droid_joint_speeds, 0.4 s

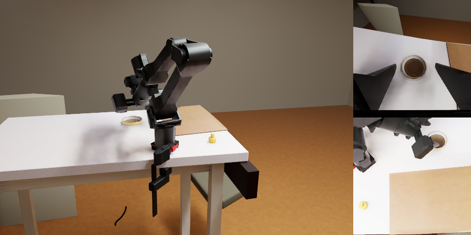R joints 62 46 11 -6 0 0, 118 220 56, 35 66 -67, 88 -48 -1, 86. Camera -785 -574 447, 78 53 -33, 56 -83 0

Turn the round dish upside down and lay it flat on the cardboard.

[0.02, -0.01, -0.01, 0.02, 0.00, 0.01, 0.00]
